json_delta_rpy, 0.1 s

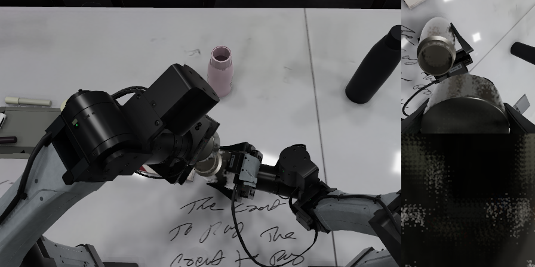R 230 13 122, 29 93 -23, 94 -23 26, 80. L 187 49 356, 35 -37 -86, 70 -50 50, 59. Camera -47 33 900, 42 2 -91, 2 -100 -1

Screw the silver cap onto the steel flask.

{"right": {"position": {"x": 0.9, "y": 0.7, "z": 0.7}, "rotation": {"roll": 0.1, "pitch": -0.3, "yaw": -0.2}, "grip": 0.40}, "left": {"position": {"x": 0.1, "y": -2.9, "z": -5.9}, "rotation": {"roll": 1.0, "pitch": 0.7, "yaw": -0.3}, "grip": 0.18}}
